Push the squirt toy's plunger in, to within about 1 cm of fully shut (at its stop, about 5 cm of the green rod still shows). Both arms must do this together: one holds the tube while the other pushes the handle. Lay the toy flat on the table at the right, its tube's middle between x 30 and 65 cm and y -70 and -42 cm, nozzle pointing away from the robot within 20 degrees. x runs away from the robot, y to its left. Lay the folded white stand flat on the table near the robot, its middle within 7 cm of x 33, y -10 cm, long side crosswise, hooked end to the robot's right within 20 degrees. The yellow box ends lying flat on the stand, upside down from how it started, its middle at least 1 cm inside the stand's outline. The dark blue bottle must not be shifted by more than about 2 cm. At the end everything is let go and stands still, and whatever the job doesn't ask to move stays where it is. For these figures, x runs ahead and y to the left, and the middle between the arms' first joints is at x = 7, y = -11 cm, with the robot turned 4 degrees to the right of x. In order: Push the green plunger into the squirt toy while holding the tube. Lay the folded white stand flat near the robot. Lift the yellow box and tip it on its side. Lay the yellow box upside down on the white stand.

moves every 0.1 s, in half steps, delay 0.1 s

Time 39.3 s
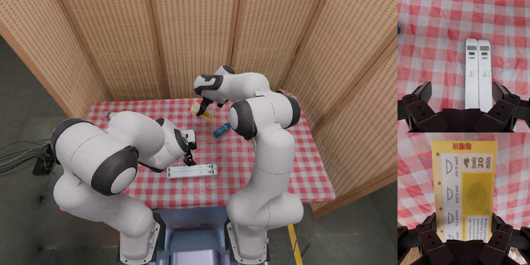C556 R498746452455589500476488404069e549628353 L493750380543590504508500400085e438609309

R546458433514494531490 L527452512504504460500
R548454427512492533490 L529450514505504456500
R538460432510494529490 L527454512504504462500
R542456426510494533490 L525450515506502458500
R541452422510492537490 L529446520507502454500
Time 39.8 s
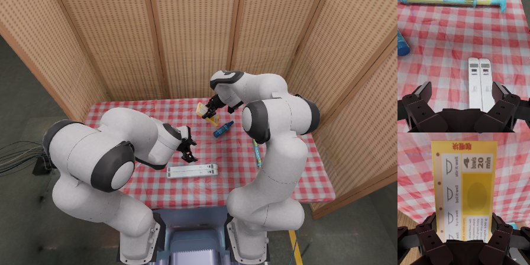C556 R505738442436577502483488402069e556621345 L495745383562579504508499400085e435608310

R532460432510494531490 L527452516506502460500
R534458428510494533490 L527450520506502458500
R532454424512494537490 L531450522507502454500
R524464435510496529490 L527458518506502462500
R526462431510496531490 L529458522506502460500
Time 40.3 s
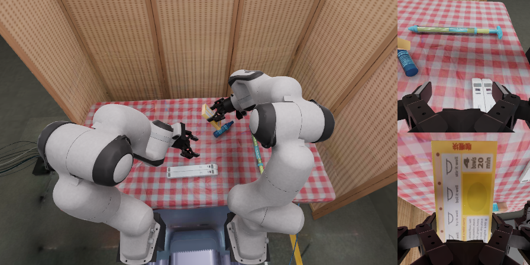C556 R510729431420560500491489401069e560617338 L498738386578562505507499400085e434608311

R524458423510496537490 L533456526505502456500
R518468437508498529490 L531462522504502462500
R522464433508498533490 L531462526506502460500
R520460427510498537490 L536458528507500454500
R515468441508498529490 L533462522506500462500
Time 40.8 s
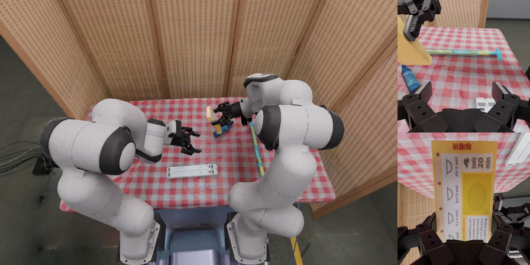C556 R513721421409541497499491400069e563615333 L502732390589544506507499400085e434610317

R514466435510500533490 L533462526506500460500
R510464434510500535490 L534458528506500458500
R505470440508500529490 L533460524506500462500
R505474444507502526490 L531464524506500464500
R503476452507502524490 L529466522506500468500
